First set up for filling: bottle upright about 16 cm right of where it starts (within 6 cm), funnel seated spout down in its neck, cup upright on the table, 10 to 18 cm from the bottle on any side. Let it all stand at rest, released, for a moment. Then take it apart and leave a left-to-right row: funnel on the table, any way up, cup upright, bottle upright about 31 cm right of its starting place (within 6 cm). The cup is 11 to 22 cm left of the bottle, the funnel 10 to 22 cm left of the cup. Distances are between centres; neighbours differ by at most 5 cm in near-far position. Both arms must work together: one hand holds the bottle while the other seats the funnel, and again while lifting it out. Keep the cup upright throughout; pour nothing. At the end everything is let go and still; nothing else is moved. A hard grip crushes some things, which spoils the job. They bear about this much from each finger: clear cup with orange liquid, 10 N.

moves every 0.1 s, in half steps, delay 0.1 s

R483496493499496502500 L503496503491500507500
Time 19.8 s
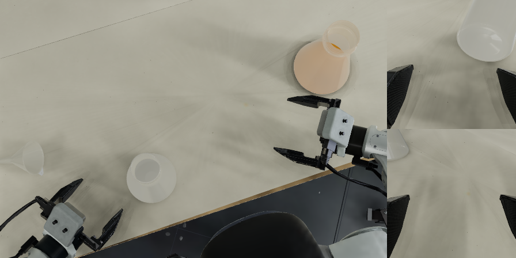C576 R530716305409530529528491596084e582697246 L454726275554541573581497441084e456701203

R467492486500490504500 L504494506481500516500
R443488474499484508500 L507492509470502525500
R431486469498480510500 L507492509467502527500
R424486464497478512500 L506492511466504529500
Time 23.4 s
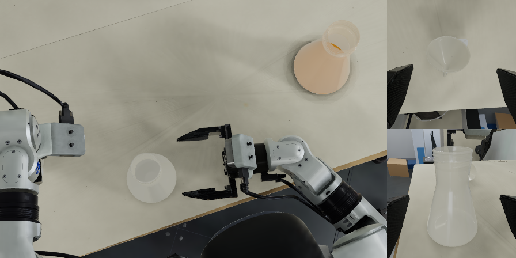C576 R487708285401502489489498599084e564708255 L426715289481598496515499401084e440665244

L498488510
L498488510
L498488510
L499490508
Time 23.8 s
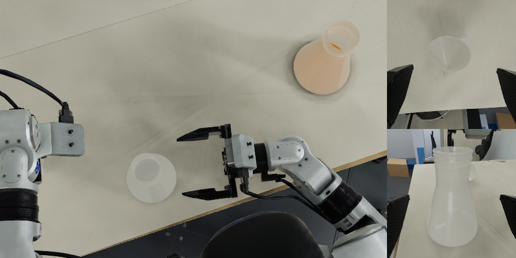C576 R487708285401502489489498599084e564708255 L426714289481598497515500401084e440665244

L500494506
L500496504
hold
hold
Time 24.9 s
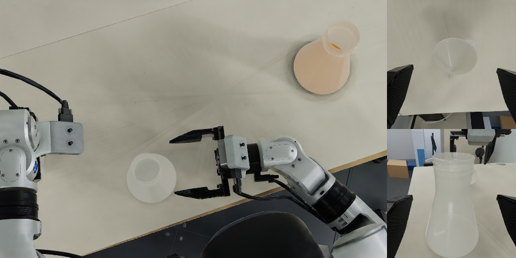C576 R482706285401500488488497599076e561709257 L426718291483598500512502401084e440666245

R457510495 L485550494497508503500
R466510494 L485542494498504504500
R477508497 L488528493
R482508497 L490524494
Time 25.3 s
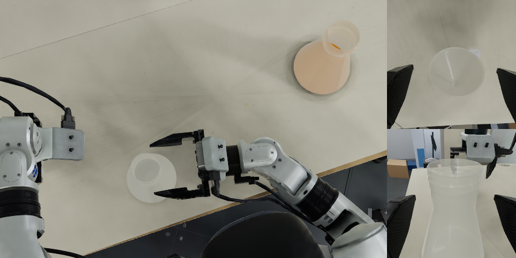C576 R475707284401502488488498599073e556710258 L424725291483599501509503400084e441669245

R483506499 L490522494
R481506499 L490524492
R483506499 L489522491
R484506498 L490522492
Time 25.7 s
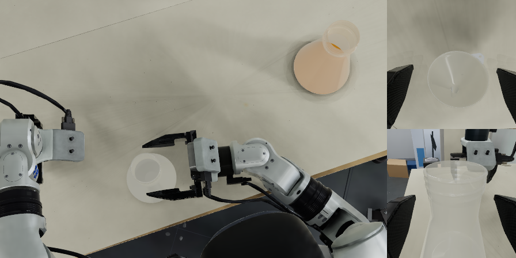C576 R472707283401502488488498599073e554710259 L424728291483598502509503400084e441671246

R484506498 L490522492
R486506498 L491518490
R492506499 L491512490
R496504498 L493508491
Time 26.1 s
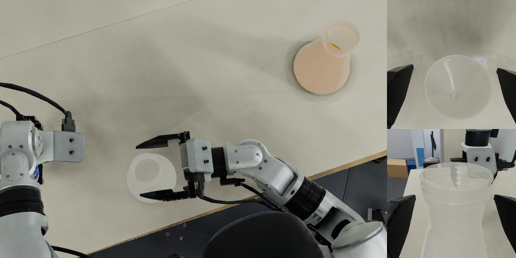C576 R470707283401502488488498599073e553710259 L423730291483598502509503400084e442672246

R498502499500500500465 L493508491495502502466
R498502499500500500465 L493508491495502502466
R498502499500500500479 L493508491497502503478
R500502500500500500492 L495506491497500503490
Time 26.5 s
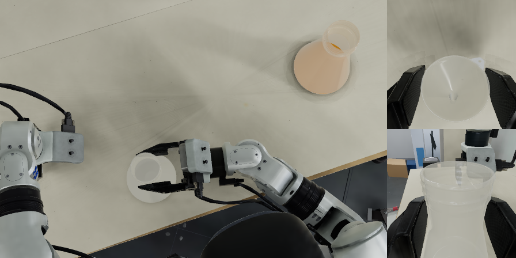C576 R470707283401502488488498599046e552710259 L423730291483598502508503400060e442672247

R500502500498500499492 L497504492497500503490
R500502500498500499492 L497504492497498501490
L498504495
L500504496
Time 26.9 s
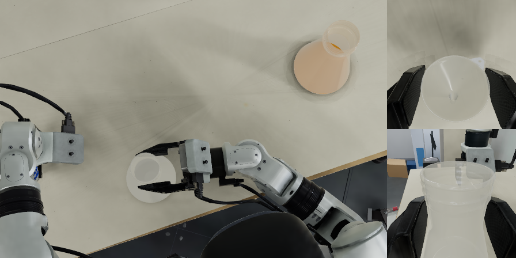C576 R470707283401502489488498599046e552710259 L423730291482598502507503400060e442672246

L500504496
L500504496
L500504496
L499504497
L500504496
L500504496
L502504496
L500504496
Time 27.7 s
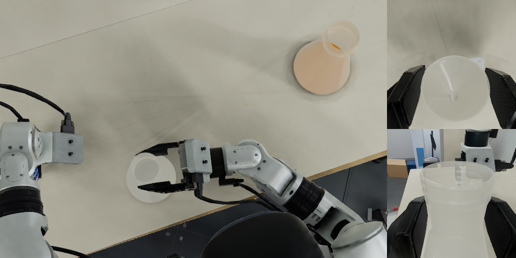C576 R470707283401502489488498599046e552710259 L423730291481598502508503400060e441671246

L508474497500500496490
L516446498501498492490
L516450502501498492490
L540444519509496482490
L554442522513494475490
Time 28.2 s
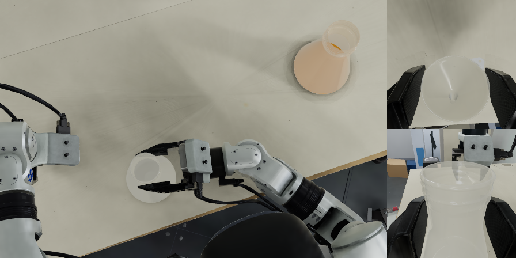C576 R470707283401502489488498599046e552710259 L423725289483599499510500400060e440669244

L562432523517494470490
L569436526516494467490
L577438529516494466490
L573446528517496468490
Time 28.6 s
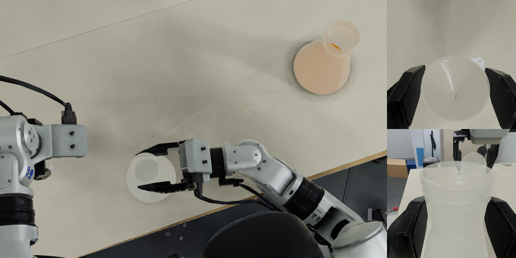C576 R470707283401502489488498599046e552710259 L432716291498600503514504401060e439666242

L573446528517498468490
L577446529518498466490
L577446529516500467490
L579444528516500467490
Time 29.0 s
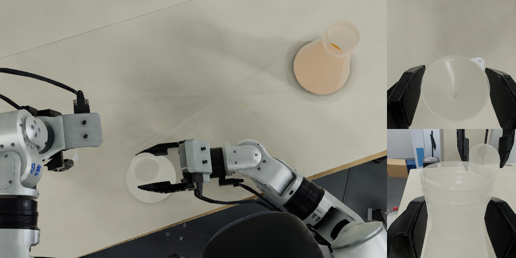C576 R470707283401502489488498599046e552710259 L443710294515598510518507402060e439665242

L580442527516502467490
L584440526515504465490
L588438523514506467490
L587436521512506466490e506482511
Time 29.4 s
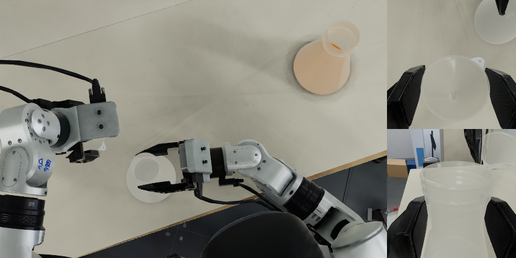C576 R470707283401502489488498599046e552710259 L457702297534593515520508402060e440664243

L586436516512506466490e506482511
L563454511508504475490
R509490504500502500490 L563460504505504476490
R521480507500504500490 L572450504506504474490
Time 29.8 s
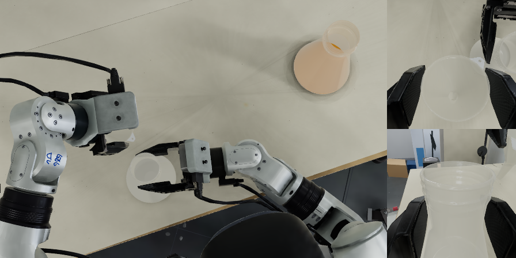C576 R470707283401502489489499599046e553710259 L467697299546587517520508402060e440662244

R528470510502506501490 L587438504507506468490
R520470508503504503490 L566450503506506474490
R536474513503508508490 L564452498506506474490
R558480517503512508490 L570448494505506472490
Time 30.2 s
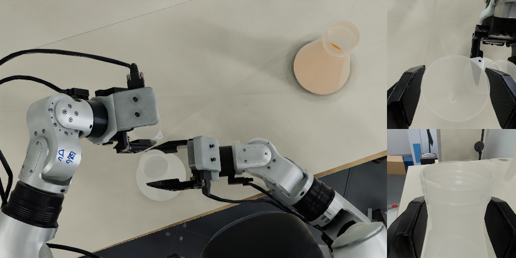C576 R475707285400506492492500600046e557709258 L479691299559579516519506402060e441662246

R574480524503516508490 L584442489505506467490
R551474519505510509490 L564454492504504476490
R553476520505510509490 L562456487504504476490
R557478519507510509490 L565458484502504475490
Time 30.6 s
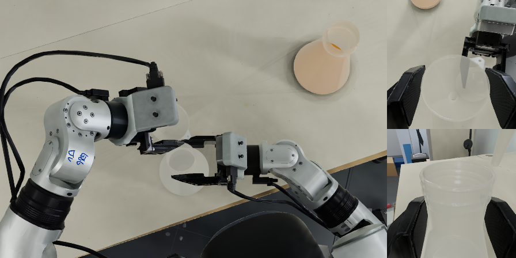C576 R485707288400506500500501600046e563708254 L489686297569571515518503402060e442662247

R563480520507512509490 L571454480501504472490
R553478520507510509490 L561458482502504475490
R538484513508508508490 L550464484502502479490
R526488511506506507490 L540468486503502482490
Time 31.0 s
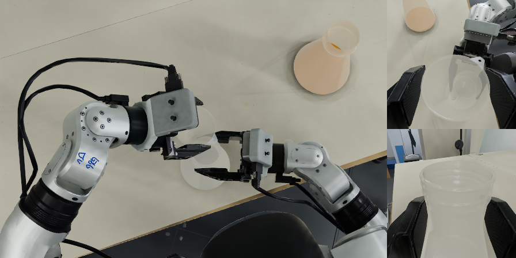C576 R495707291400505506506501600046e568707250 L498682294577562513518499402060e442663249

R517494507506504507490 L535470489502502484490
R514496508505502504490 L528472490503502486490
R513498505505502504490 L525474491503502488490
R513500505 L524476490504502491490
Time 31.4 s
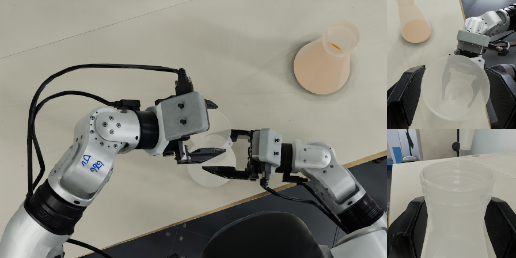C576 R497707291400503507507499600046e569706249 L503679293582556513518497402060e443665249

R513502505 L523478492504502491490
R512504507 L523478492504502491490
R512506507500504500490 L518478492504502491490
R510506506 L513480495503502493490
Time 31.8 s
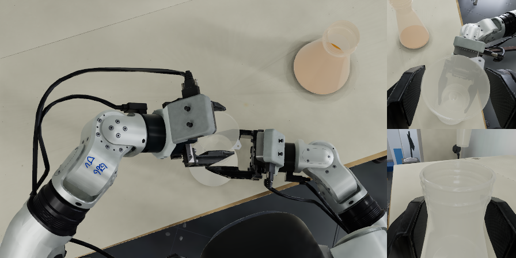C576 R498707291400501507507498600046e570706249 L506679292583554513518496402060e443665249

R508506506 L508482497504502495490
R507506505 L507482499504502495490
R507506505 L507484499504502495490
R507506505 L507482499504502495490
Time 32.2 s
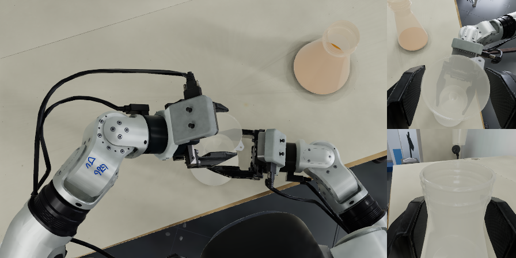C576 R499707291400501507507498600046e570706248 L507678291584553513518496402060e443665250

R507506505 L505486498
R507506505 L503492499
R507506505 L501496498
R507506505 L500498500
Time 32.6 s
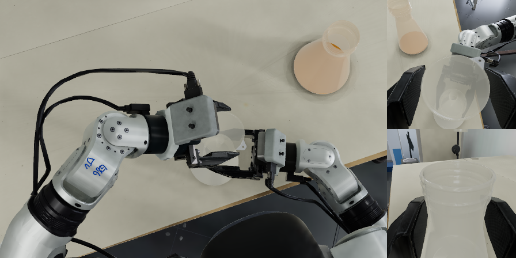C576 R499707292400501507507498600046e570706248 L507677291585551513517497402060e443665250

R507506505
R507506505
R507506505
R507506505 L500522500
R507506505 L500546500
R507506505 L500566500
R507506505 L499568502
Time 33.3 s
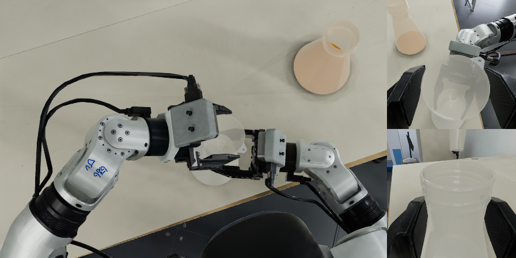C576 R499707292400501507507498600046e570706248 L508680291586550512516496401060e443668249

R507506505 L499560502
R507506505 L499550502
R507506505 L500534500
R507506505 L500528500
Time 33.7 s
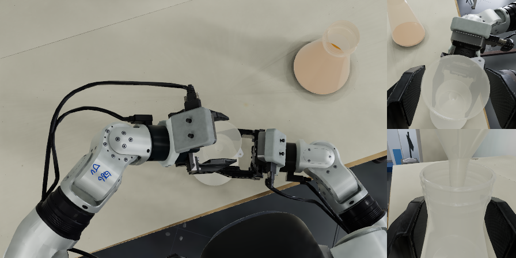C576 R499707292400501507507498600046e570706248 L507689291586550513517496401060e442673247

R507506505 L500526500
R507506505 L500528500
R507506505 L500526500
R507506505 L500526500
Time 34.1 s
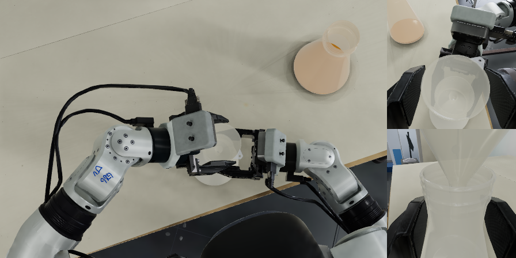C576 R499707292400501507507498600046e570706248 L507693291585550513517497401060e442675247

R507506505 L500524500
R507506505 L500524500
R507506505 L498518499
R507506505 L498514499
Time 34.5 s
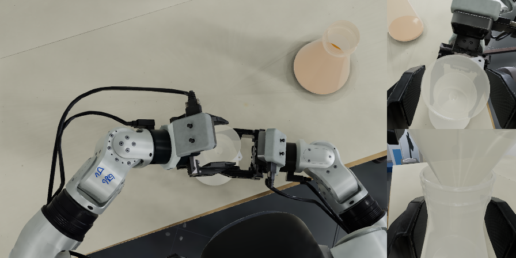C576 R499707292400501508508498600046e570706248 L508696291586550513516497401060e442676247

R506504502 L497512501
R506504502 L497510501498500504516
R506504502 L498510499498498504516
R506504502 L498510499498500504512
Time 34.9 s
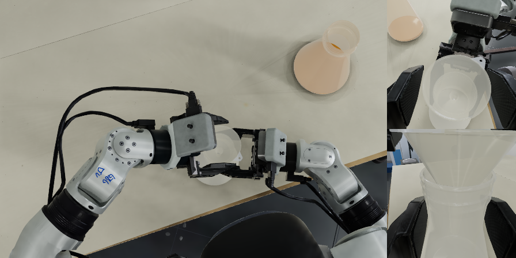C576 R499707292400501508508499600046e570706248 L507696291585551513517497401073e443676247

R506504502 L499506497
R506504502 L498504499
R506504502
R506504502
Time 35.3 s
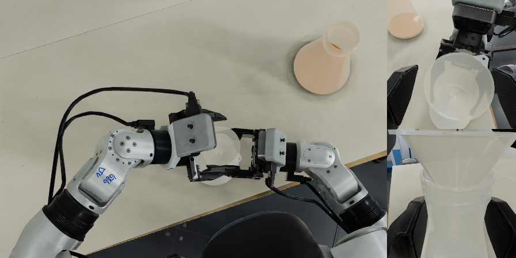C576 R499707292400501508508499600046e570706248 L507697291585551513517497401074e442676246

R506504502
R506504502
R506504502
R506504502
R506504502
R506504502
R506504502
R506504502
R506504502 L476486496
R506504502 L449470492
R506504502 L455470494
R504504502 L460470492503492486500
R504504502 L460474486504484476500
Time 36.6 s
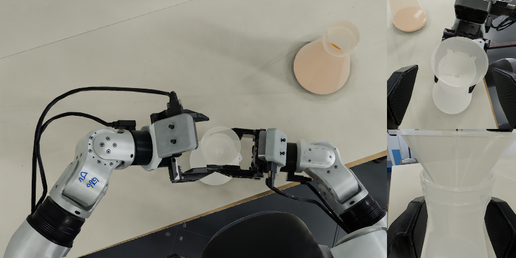C576 R499707292400501508508499600046e570706248 L500695290584553514518497402074e440674242

R504504502501502498538 L467484484509476467500
R504504502501502498538 L492490488513476462500
R504496502504502502527 L504494491518474462500
R501490503505500504508 L504494491520472463500
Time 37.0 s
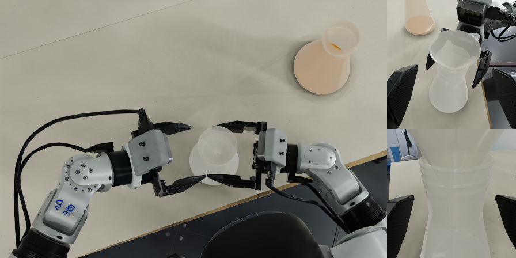C576 R500709292400504509509500600079e570706248 L495696288589537527531495405074e437677231

R529492499 L502496490519470465505
R559496494 L502496490521470465505
R554494496 L502494494517480479500
R557490504501504503500 L502492494516484483500
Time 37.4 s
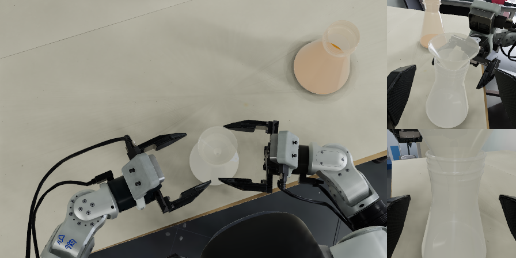C576 R505709291400504509509499600082e573704246 L495697286588516545547495412078e438682222

R565490510501508503500 L501494492513484484500
R583492513499512502500 L499502487512480481500
R558490511501510503500 L499498491512486488500e513524473
R555490525502516501500 L502496490512486488500e515524474
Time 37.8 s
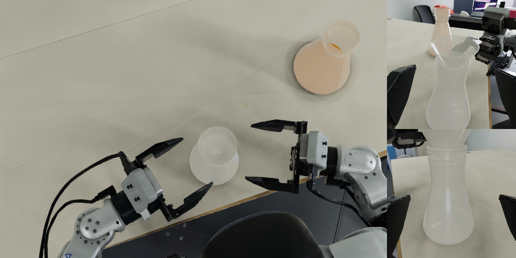C576 R518709292401504514514499599082e578700242 L495698284583503556556496417078e440687216

R560490538501522498500 L500496489512484486500
R573490548499528497500 L500500485513480484500
R555490536500520500500 L503498488510486487500
R556490538499522497500 L502500490508488490500
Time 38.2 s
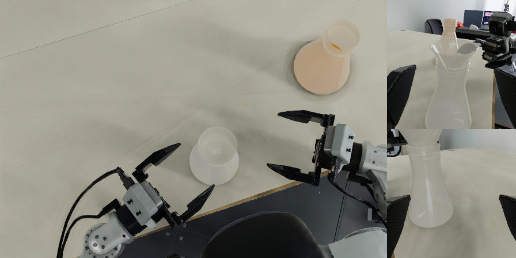C576 R526708298403505525525499597082e580698241 L495698283577494563563496423078e443691212

R562490545497526497500 L503502488506488490500
R573490554496530494500 L504506484507486488500
R554490542499522497500 L503504486504490491500
R554490542497522497500 L505502489502496496500
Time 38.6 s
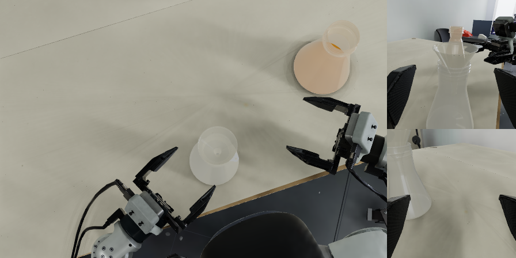C576 R536707304407508537537499593082e582696241 L494698282571487569569497428078e446693210

R560488549497526497500 L506502492
R571486558496530494500 L506504492
R555488544498524495500 L506502492
R555486544498524495500 L506502492
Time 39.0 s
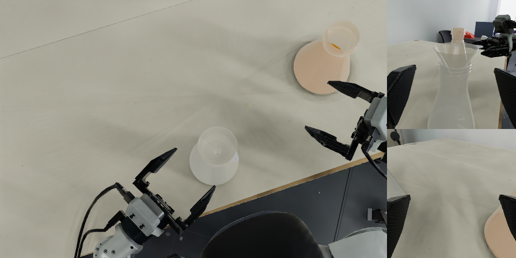C576 R545705312413512548549499587082e584694243 L494698282570486570571498429078e446694209

R556484549497524497500 L505500493
R560482553495526496500 L504500495
R555484544497524497500
R538488529499516497500
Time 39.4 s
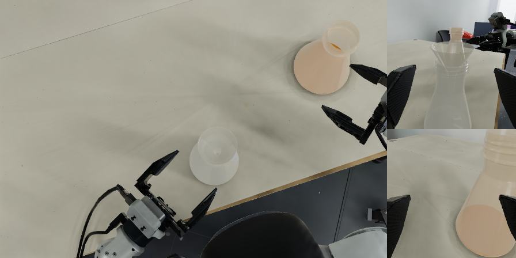C576 R553704319420516558559499581082e585693246 L495698281570486570570496429078e446694209

R532488526501514498500
R529486525501512498500
R529486525501512498500
R526486521500512500500
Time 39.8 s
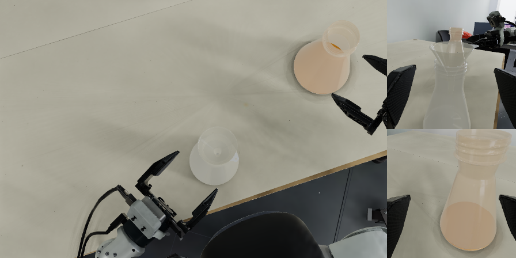C576 R558703324425519564565499576082e586692248 L495698281570486570570496429078e446694208

R525488519500510500500
R523488518500510500500
R521488517501510498500
R521486517501510498500
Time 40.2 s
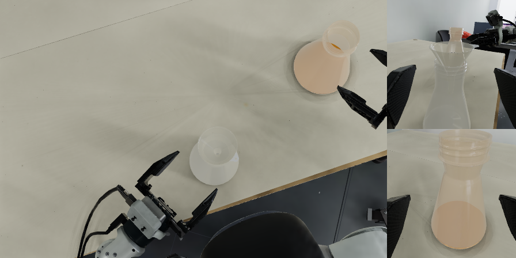C576 R560703326428520567568500573082e586691249 L495698281570486570570496429078e446694208

R518486514502506501500
R515488511
R513490505
R509490504
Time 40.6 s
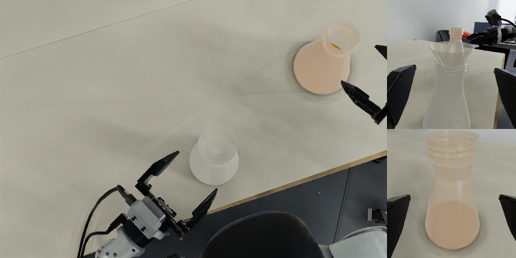C576 R562702328430521568570500572082e586691250 L495698281570486570570496429078e446694208

R507488503
R507488503
R506492502
R504496502
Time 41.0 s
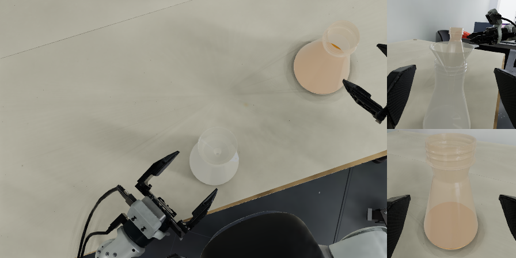C576 R562701328430520569570499571082e587690250 L495698281570486570570496429078e446694208

hold
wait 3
R488502508501500498495
R476502516501500498495
R461508525498500499495
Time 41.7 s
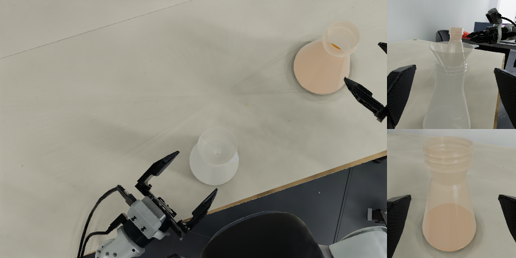C576 R561700329431518570571499571079e586691251 L495698281570486570570496429078e446694208

R456514527496500498495
R461516525497498497495
R467514521497498497495
R480514511497498497495
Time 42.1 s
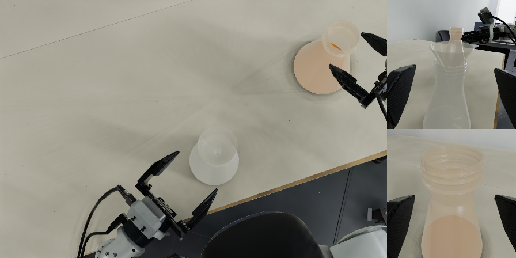C576 R555701334430518569570499571073e585692255 L495698281570486570570496429078e446694208

R483514510497500497495
R485512511
R484510513
R485512511
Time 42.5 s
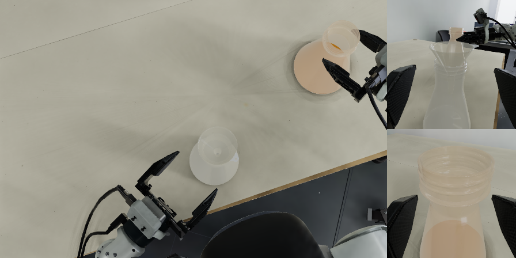C576 R553702336430518569570499571069e584693257 L495698281570486570570496429078e446694208

R485510511
R485510511
R485510509
R490510504498500499495
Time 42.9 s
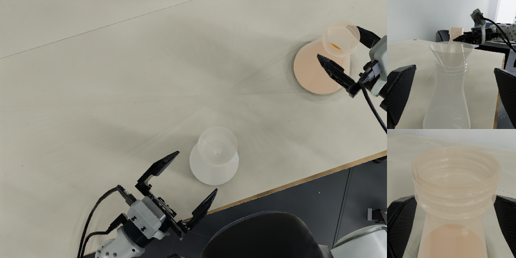C576 R551702338431519569571499571069e583693259 L495698281570486570570496429078e446694208

R493508501498500499495
R494506500498498499495
R494506500499498497495
R494506500499498497495
